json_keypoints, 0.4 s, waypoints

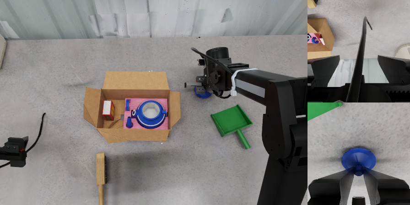R 469 -262 34, 34 -4 -94, 12 99 1, 17. L 291 289 250, 57 -11 -82, 19 98 0, 78. Camera 139 -20 740, 38 -6 -92, -12 -99 1
{"right": {"points": [428.4, -257.6, 147.2, 466.6, -280.5, 34.2, 471.2, -243.7, 34.4]}, "left": {"points": [223.0, 302.5, 348.3, 300.4, 337.4, 250.3, 282.0, 241.0, 250.5]}}

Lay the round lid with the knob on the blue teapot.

{"right": {"points": [418.6, -261.8, 207.2, 455.8, -268.6, 92.9, 458.7, -248.8, 94.4]}, "left": {"points": [206.2, 274.7, 325.7, 317.8, 287.7, 260.8, 272.7, 201.8, 241.4]}}
